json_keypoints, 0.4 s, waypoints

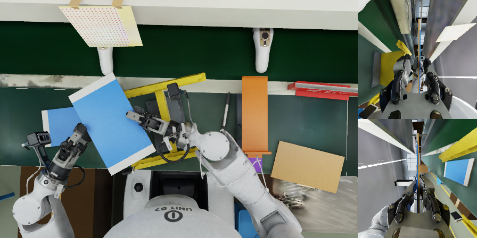R 328 131 263, 36 93 0, 0 0 -100, 6. L 287 258 259, 86 -51 -1, 2 1 100, 30. Camera 298 -12 962, 3 1 -100, 0 -100 -1
{"right": {"points": [285.1, 18.6, 262.5, 327.9, 130.7, 275.8, 327.8, 130.8, 249.4]}, "left": {"points": [183.9, 318.4, 260.2, 287.8, 257.8, 283.8, 286.9, 257.5, 233.6]}}

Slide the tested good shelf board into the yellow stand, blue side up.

{"right": {"points": [284.6, 18.9, 261.6, 327.2, 131.0, 272.1, 327.2, 131.1, 252.1]}, "left": {"points": [204.3, 305.3, 261.4, 308.1, 245.1, 271.4, 308.1, 245.1, 251.4]}}
